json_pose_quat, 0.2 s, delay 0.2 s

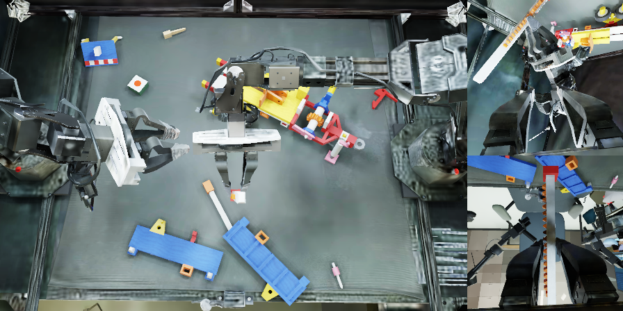R -139 0 228, -70 -1 -72, 5 -100 -4, 15. L -103 91 368, 17 -79 -60, 84 43 -33, 31. Camera -362 5 993, 35 0 -93, 1 -100 0
{"right": {"position": [-0.139, 0.000, 0.228], "rotation": [0.008, -0.926, -0.032, 0.376], "gripper": 0.015}, "left": {"position": [-0.103, 0.091, 0.368], "rotation": [0.282, 0.405, 0.797, -0.350], "gripper": 0.031}}

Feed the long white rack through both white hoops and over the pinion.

{"right": {"position": [-0.139, 0.000, 0.229], "rotation": [0.009, -0.926, -0.033, 0.376], "gripper": 0.000}, "left": {"position": [-0.137, 0.072, 0.366], "rotation": [0.351, 0.522, 0.714, -0.307], "gripper": 0.032}}
